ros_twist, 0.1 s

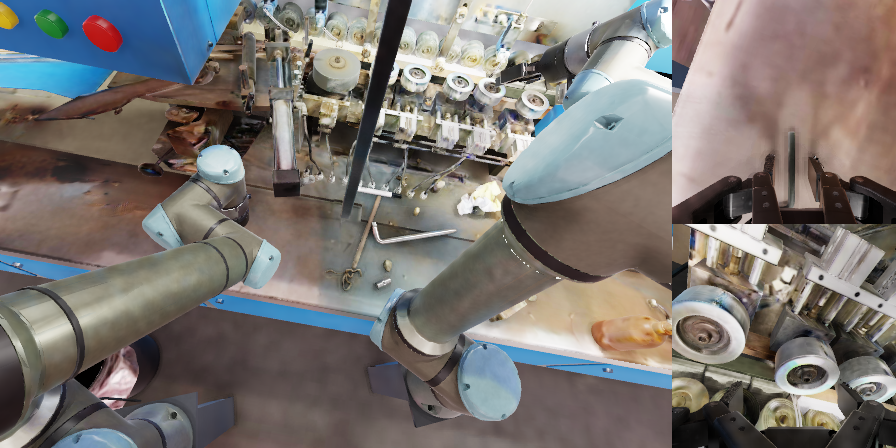R 624 -612 298, 58 3 -81, -6 100 0, 87. L 421 119 18, 0 9 -100, 100 0 0, 33. Camera 70 1 768, 42 -18 -89, -19 -98 10

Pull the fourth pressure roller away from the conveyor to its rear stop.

right_twist: {linear: {x: 0.040, y: 0.038, z: -0.046}, angular: {x: 0.02, y: -0.01, z: 0.34}}
right_gripper: {position: 0.087}
left_twist: {linear: {x: 0.000, y: 0.000, z: 0.000}, angular: {x: 0.00, y: 0.00, z: 0.00}}
left_gripper: {position: 0.034}
